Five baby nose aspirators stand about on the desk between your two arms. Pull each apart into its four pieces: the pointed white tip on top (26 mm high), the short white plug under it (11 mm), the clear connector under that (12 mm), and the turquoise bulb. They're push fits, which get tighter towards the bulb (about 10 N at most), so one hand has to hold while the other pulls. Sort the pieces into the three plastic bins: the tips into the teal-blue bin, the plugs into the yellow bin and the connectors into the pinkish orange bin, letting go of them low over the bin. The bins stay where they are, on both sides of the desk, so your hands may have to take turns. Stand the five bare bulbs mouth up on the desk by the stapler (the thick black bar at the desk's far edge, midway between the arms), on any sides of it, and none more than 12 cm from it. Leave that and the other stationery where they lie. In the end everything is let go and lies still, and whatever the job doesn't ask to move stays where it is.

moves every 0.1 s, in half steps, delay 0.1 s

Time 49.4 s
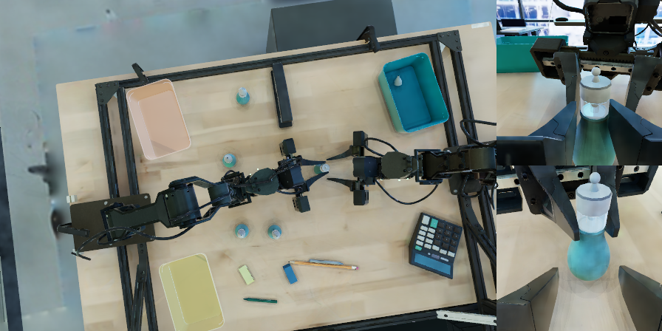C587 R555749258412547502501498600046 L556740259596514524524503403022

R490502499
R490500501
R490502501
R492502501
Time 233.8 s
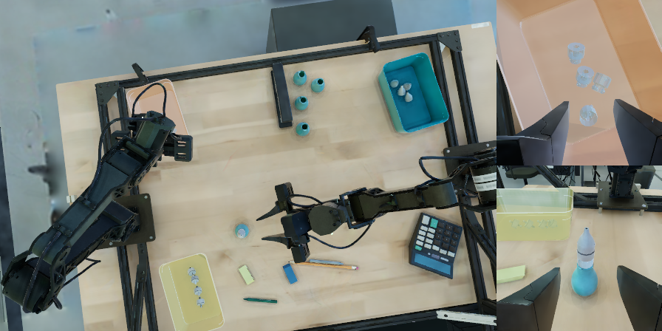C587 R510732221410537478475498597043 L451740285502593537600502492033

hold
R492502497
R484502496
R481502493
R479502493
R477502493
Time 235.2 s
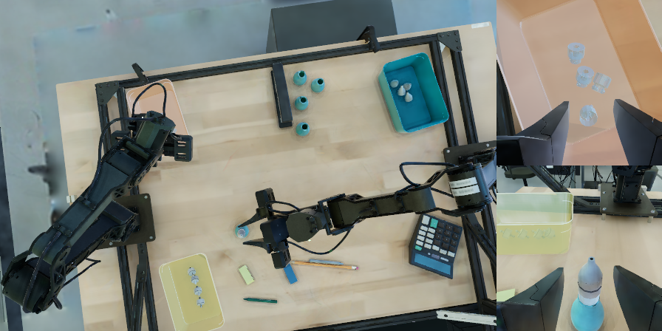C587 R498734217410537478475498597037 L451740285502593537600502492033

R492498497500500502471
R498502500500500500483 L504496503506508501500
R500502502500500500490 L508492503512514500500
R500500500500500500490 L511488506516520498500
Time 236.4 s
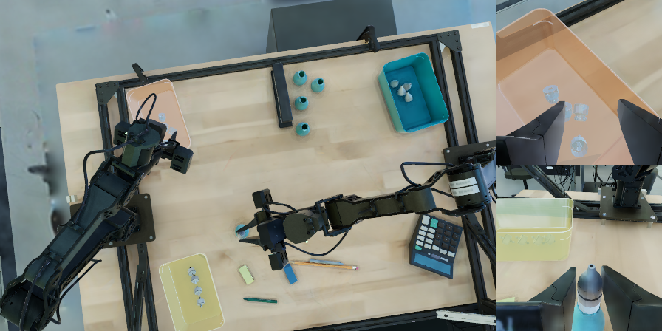C587 R497730217410537478475498597019 L458733287528576559589503454039

R500484498 L510492503511514496500
R500492500 L504496501504506499500
hold
hold
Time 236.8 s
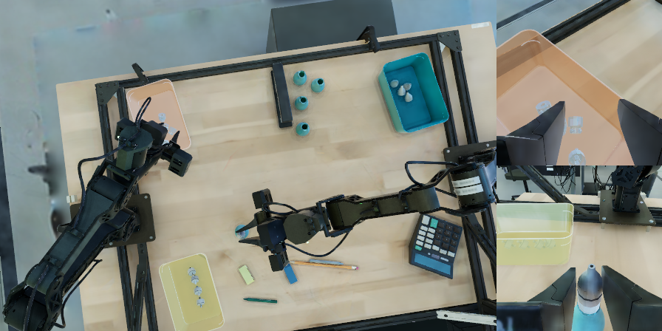C587 R497729217410537478475498597019 L459732287532573560587503450039

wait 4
R502500502
R510496512500502500490
R523500526500504498490
R533498537500506500490
R545500549500508500490
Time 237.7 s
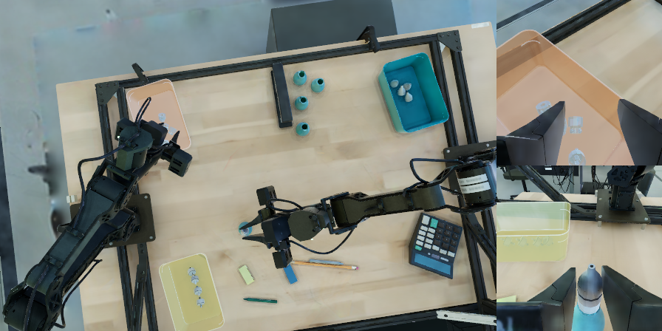C587 R501728221410538479477498597019 L459732287532573560587503450039

R557498555500508500490
R566500560500508500490
R576502562500508500490
R584504563500510500490
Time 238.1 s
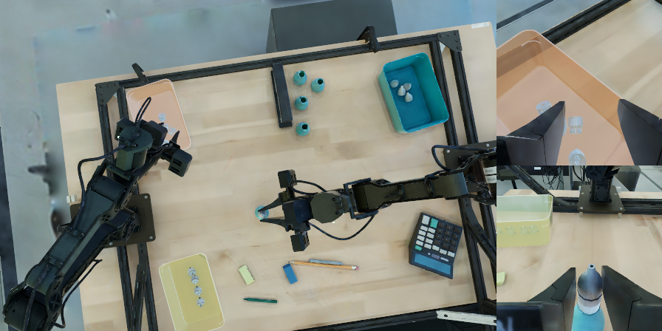C587 R514728233408537485483498598019 L459732287532573560587503450039

R590508562500510500490
R593512558500510500490
R593516554500510498490
R590514550500510500490
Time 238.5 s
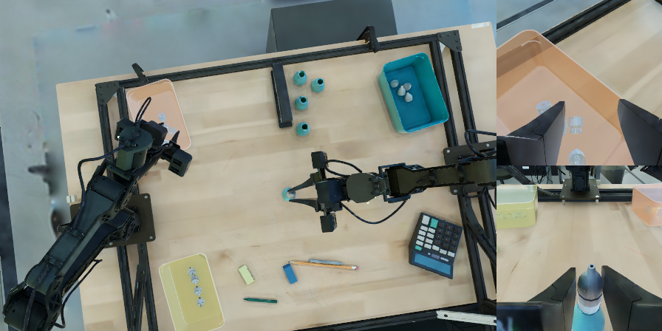C587 R532729244408538491489498599019 L459732287532573560587503450039

R585514543500508500490
R576514533500506500490
R563512525500506500490
R546508519
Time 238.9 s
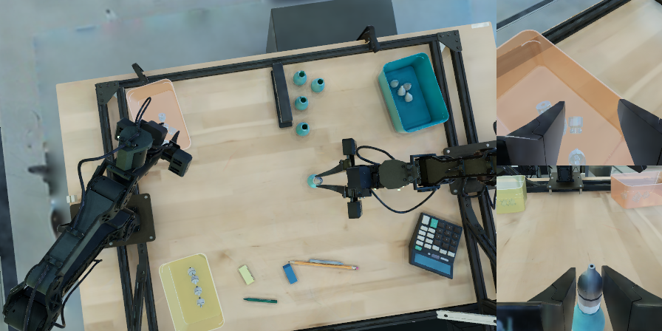C587 R548731251407537496495498600019 L459732287532573560587503450039

R527504512
R511502506
hold
hold
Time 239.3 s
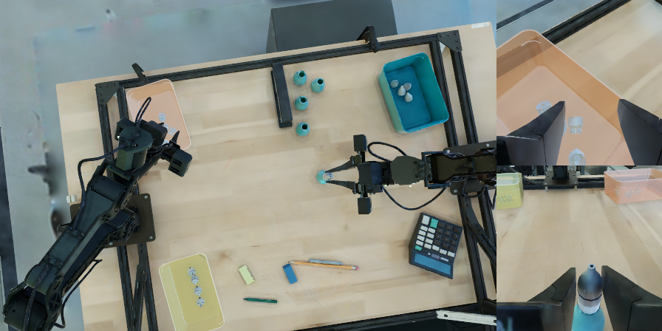C587 R551731253407537497496498600019 L459732287532573560587503450039

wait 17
L504500501
L511498506500504498500
L524494514505506497500
L538488520507510495500
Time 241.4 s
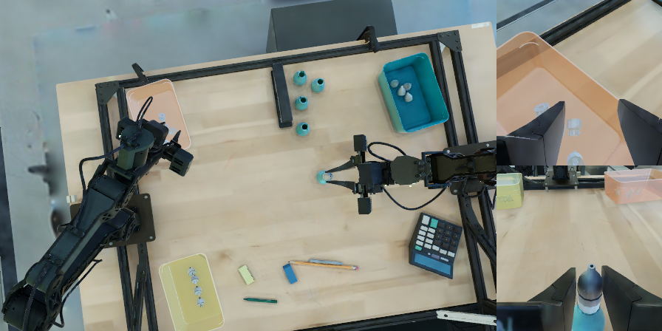C587 R551731253407537497496498600019 L461732288534572560586503449039

L551486522509514495500
L561484523511516494500
L575484523513518492500
L586486523514520490500
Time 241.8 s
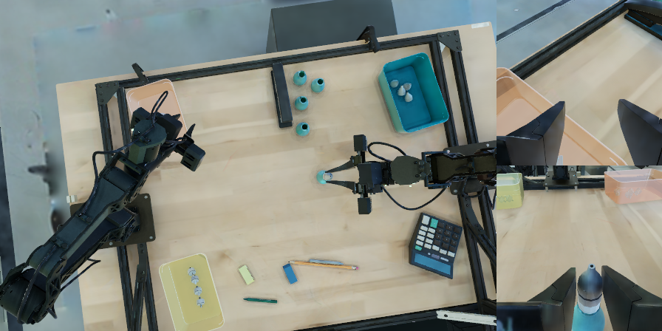C587 R551731253407537497496498600019 L473729292544566561580503440039

L596486520514522488500
L605488513514524488500
L613492504514524486500
L618496495514524486500
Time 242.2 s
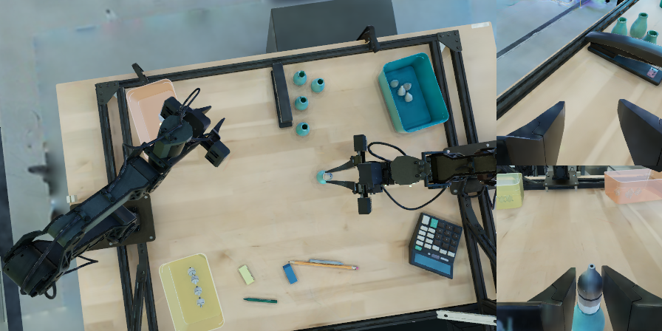C587 R551731253407537497496498600019 L494727294558556559569503428039

L620500483514526484500
L619506473514528484500
L617510463513526482500
L613516450513526482500
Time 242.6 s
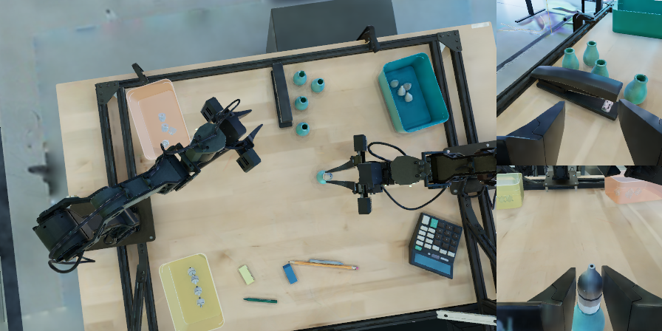C587 R551731253407537497496498600019 L517728288574543551555503417039

L604518440511526481500
L594520435511526481500
L583524429509524483500
L571524428507522483500
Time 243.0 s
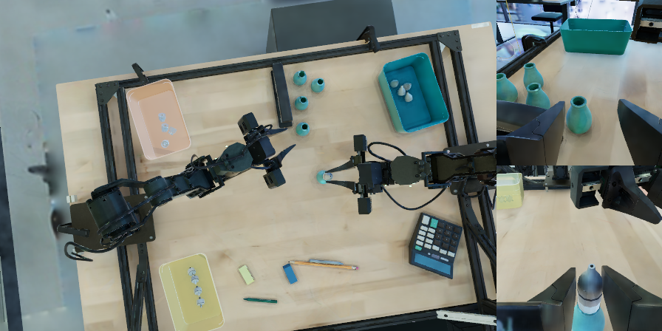C587 R551731253407537497496498600019 L537732275587530539540503408039

L559526426505520482500
L549524426504520484500
L538522435504516486500
L527520443504514488500
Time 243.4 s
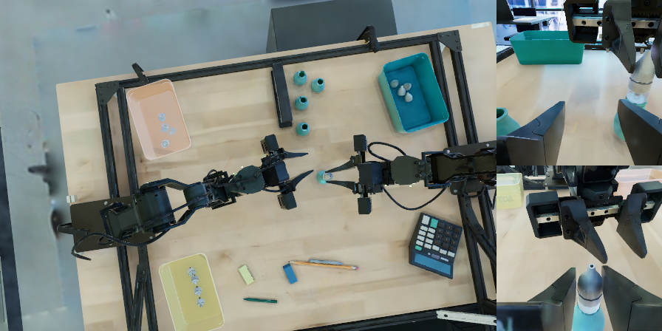C587 R551731253407537497495498600019 L546737260594519527527503404039

L519518454503510492500
L513514468503508494500
L507508481501504496500
L501504492
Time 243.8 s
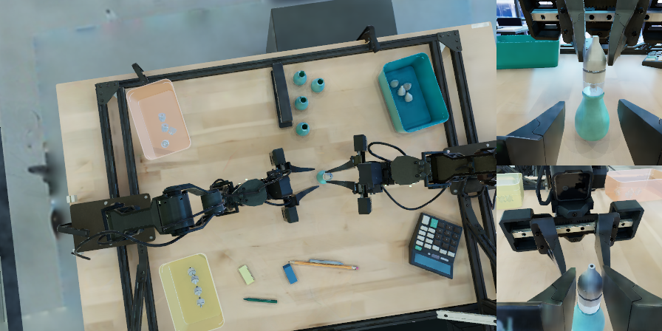C587 R551731253407537497495498600019 L549739252597514522522503402039

hold
hold
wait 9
L518500505
L551502514
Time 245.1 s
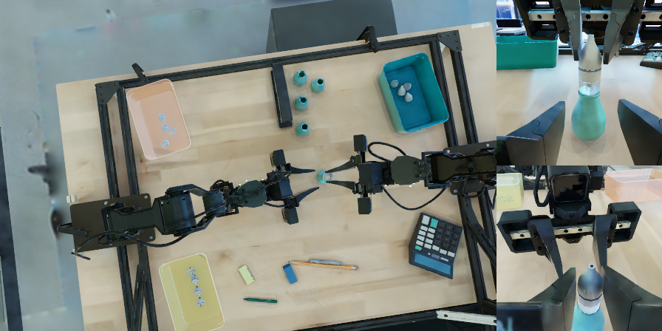C587 R551731253407537497495498600019 L550739252597514522522503402039

L560500517
L535500509
L508502501
hold
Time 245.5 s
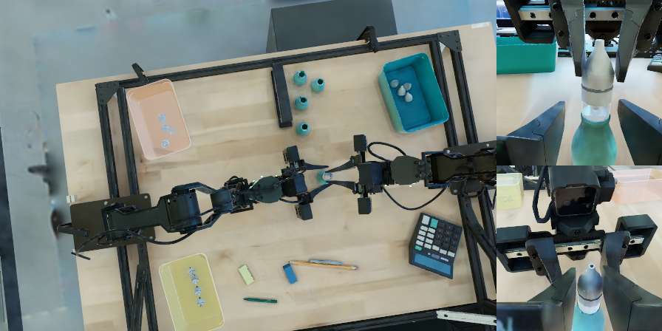C587 R551731253407537497495498600019 L558740254596514522522503402039

hold
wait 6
L500500500500500500468
L500500502500500500468
L500498498500502500481
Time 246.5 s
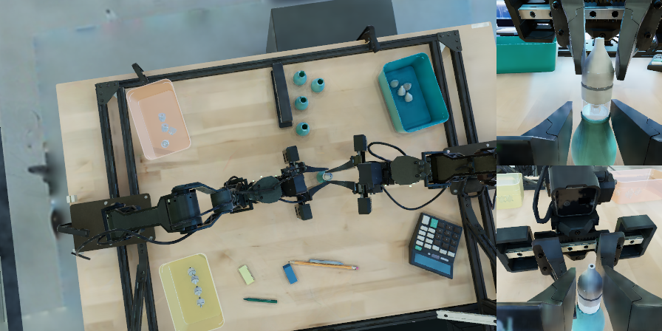C587 R551731253407537497495498600019 L558740254596514522522503402022

L500500500500500500487
L500502500500500500487
L500500500500500500487
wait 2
R500496500
R500490500
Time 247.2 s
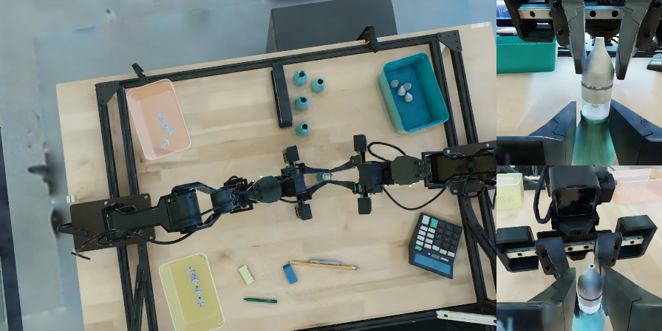C587 R551731253407537497495498600019 L558740254597514522522503402022

R500488500
R498488500
R498490500
R500490500
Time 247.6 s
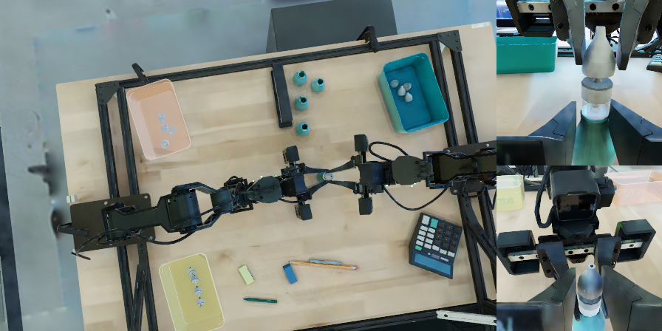C587 R551729253407537496495498600019 L558740254597514522522503402022

R500488500
R500492500
R498492502
R500490502
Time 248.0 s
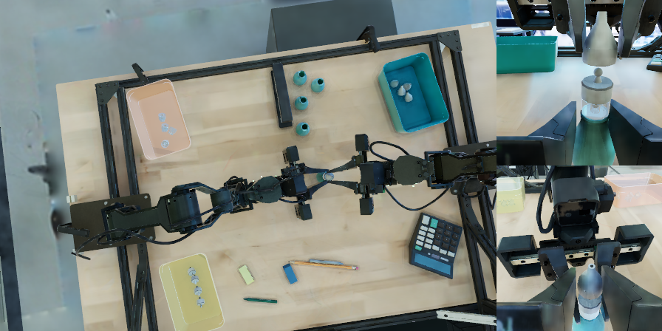C587 R551728252407537496495498600019 L558740254597514522522503402022

R500490498
R500492500
R500492500
R500490500
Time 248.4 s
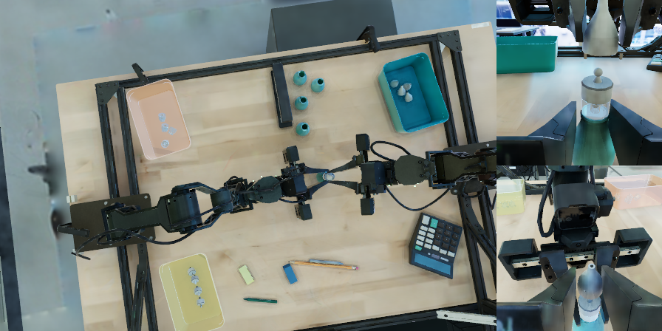C587 R551726252407537496495498600019 L558740254597514522522503402022

R500492500
R500492500
R498494500
R498496500
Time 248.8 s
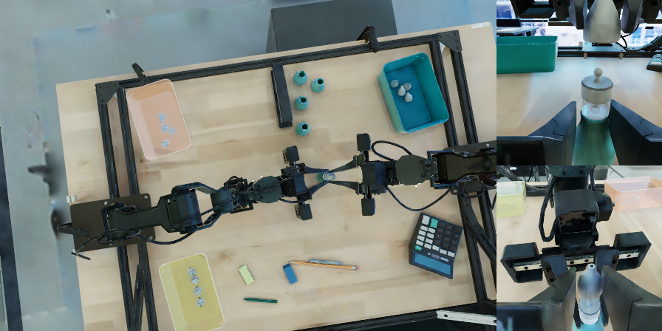C587 R551725252407537496495498600019 L558740254597514522522503402022

R498496500
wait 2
R503498507498502500490
R510496526500508498490
R521494552501516494490
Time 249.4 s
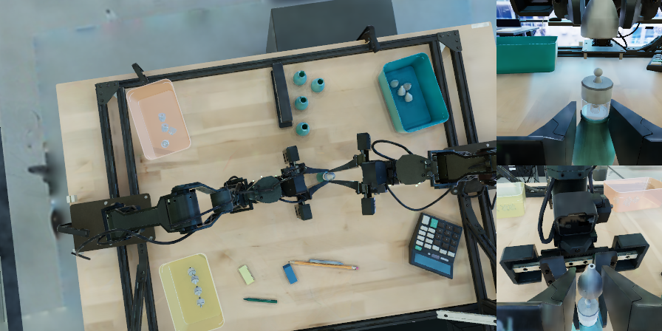C587 R551724254407537498497498600019 L558740254597514522522503402022

R534492572499522492490
R549492590499528492490
R566494599499532492490
R582498603498536490490
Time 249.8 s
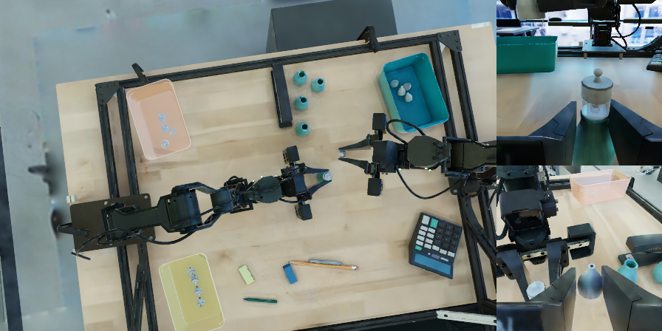C587 R560722271410542515516498599019 L558740254597514522522503402022

R594502601496540487490
R604508592496542487490
R611512581496542489490
R615520568496542489490
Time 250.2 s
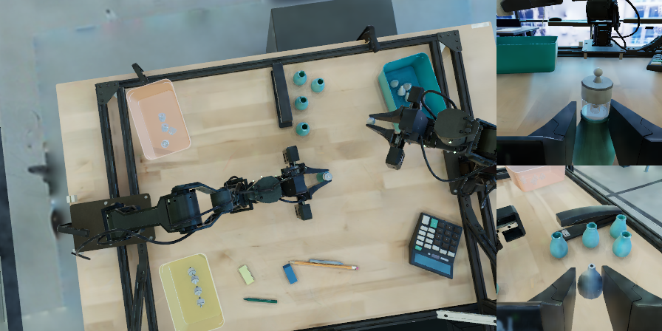C587 R579723291422549538543498590019 L558740254597514522522503402022

R613524555494540489490
R605528540493536491490
R595528528493534493490
R580528518495530493490
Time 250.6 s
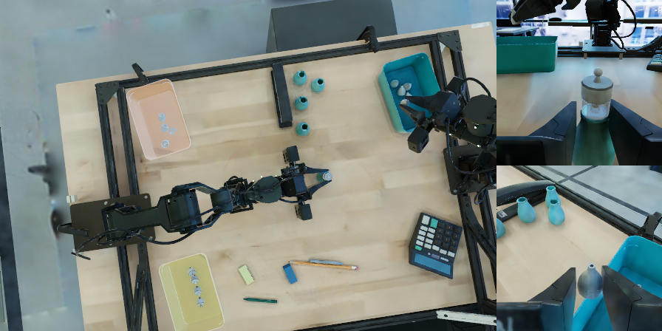C587 R599727300438556555565498576019 L558740254597514522522503402022

R565526512495526493490
R548520505497518495490
R528512502498510498490
R510506501
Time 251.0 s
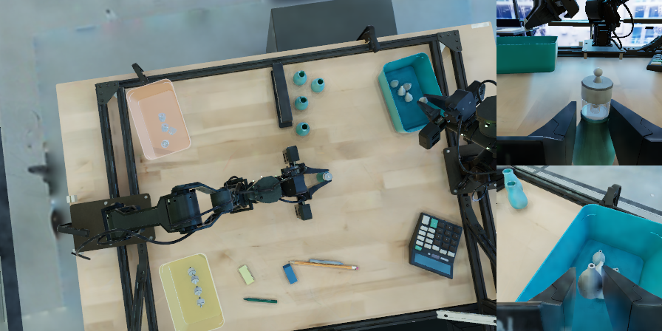C587 R609730302447557562575498566019 L558740254597514522522503402022

hold
hold
hold
hold
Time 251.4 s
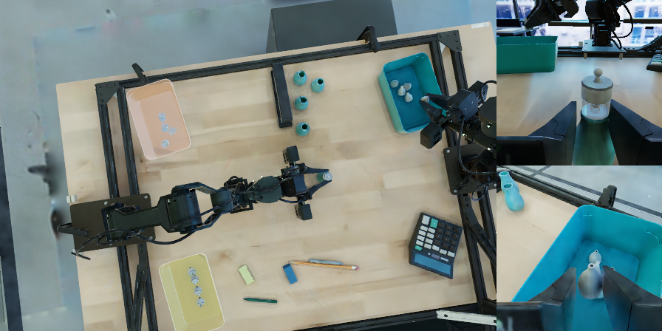C587 R609731302447557562575498566019 L558740254597514522522503402022

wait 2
R500508500493500493490
R500516502484500487490
R497518504478500483490
R497522504477500478490
R495524503477500478490
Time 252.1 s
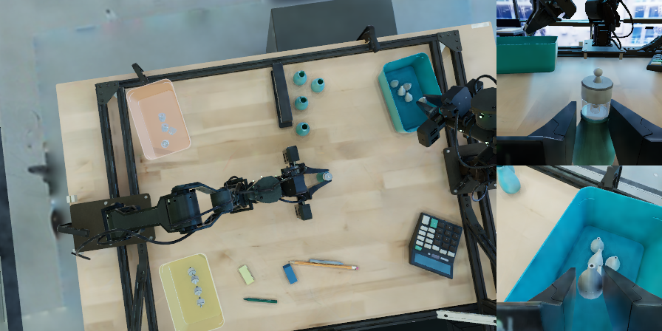C587 R609734302454571553575498566019 L558740254597514522522503402022

R497524506477502478490
R495524505477500480490
R495524505479500481490
R497524506481500481490
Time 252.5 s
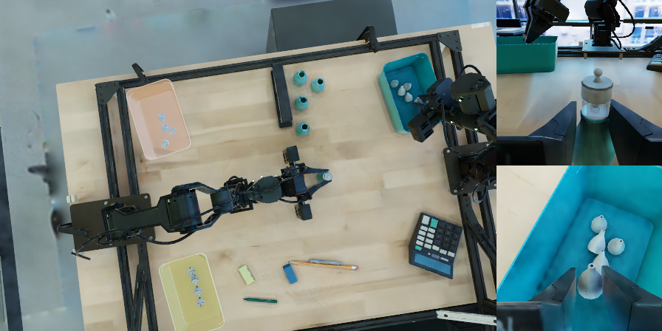C587 R608741303467586539575498566019 L558740254597514522522503402022

R495524503480500483490
R497524504482500485490
R495520505484500486490
R497512504491500493514
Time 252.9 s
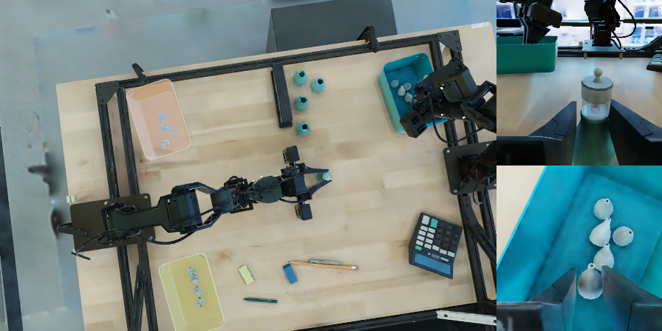C587 R608745303477593528575498567019 L558740254597514522522503402022

R500506502498500498514
R502494500505500505512
R500484498513500510500
R503478496516500514500
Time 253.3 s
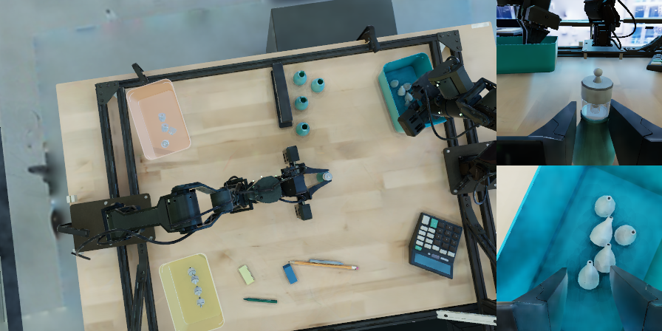C587 R608745303475592530574499567032 L558740254597514522522503402022

R502474498518502515500
R502474498520500517505
R503474496520500517505
R505474497521500519500
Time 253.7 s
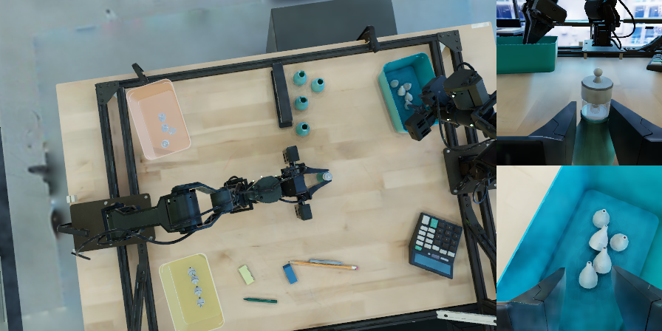C587 R609740303465584542575498566037 L558740254597514522522503402022

R503474496523500520500
R502474498525500522500
R502474498525500524500
R504474499525500522505
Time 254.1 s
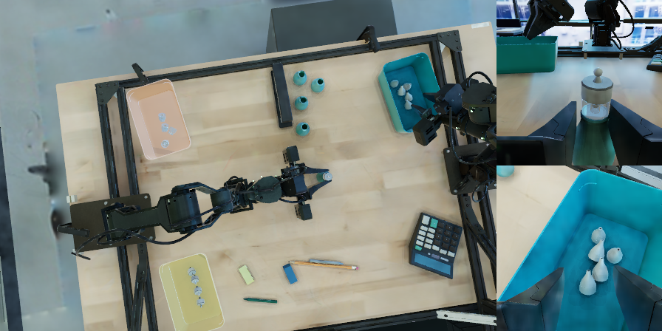C587 R609735302454570555575498566037 L558740254597514522522503402022

R503476496523500522505
R500484498514500512500
R500496500505500505500
hold
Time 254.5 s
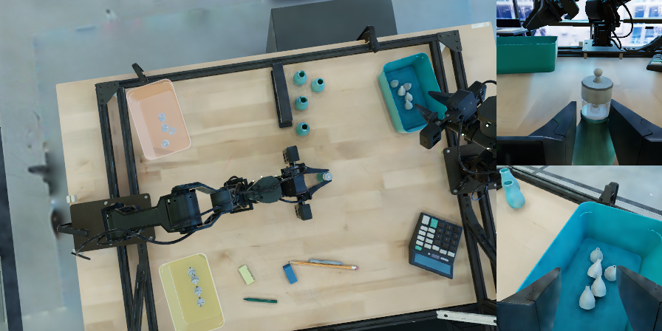C587 R609731302447558562575498566041 L558740254597514522522503402022

hold
hold
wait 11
R496500499
R484498498500494500500
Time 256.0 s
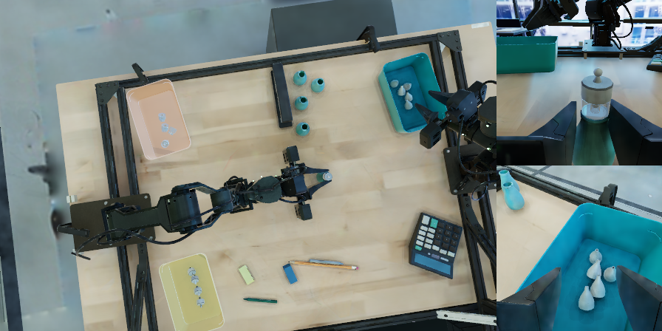C587 R609731302446557562575498567041 L558740254597514522522503402022

R468496495502488500500
R453496489502480500500
R438496483502474502500
R427498477501472504500
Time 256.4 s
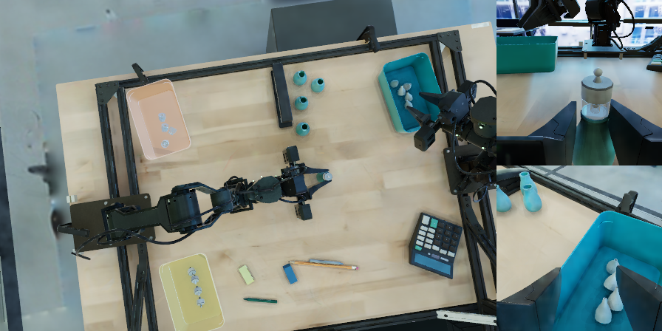C587 R600730300439557556566498575041 L558740254597514522522503402022

R416502465502466502500
R412506455502464502500
R409510442501462504500
R411516430501460504500
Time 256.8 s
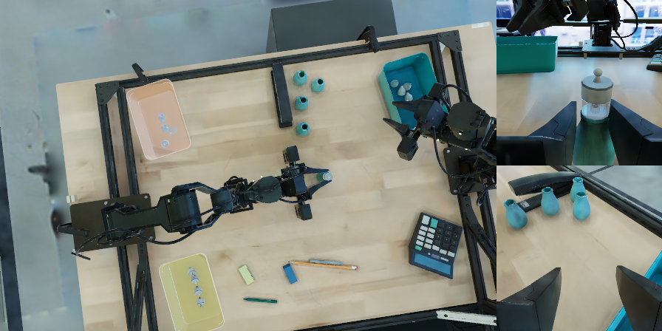C587 R584733290427556539545498589041 L558740254597514522522503402022

R417520421501460504500
R424522412503460505500
R435526408501462504500
R447530405502466502500
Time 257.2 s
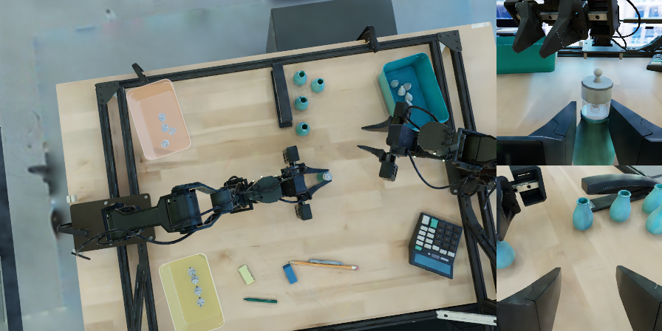C587 R570737273417553517519498598041 L558740254597514522522503402022

R458528413502470502500
R470526419499472504500
R481522435500478502500
R489518450500484500500
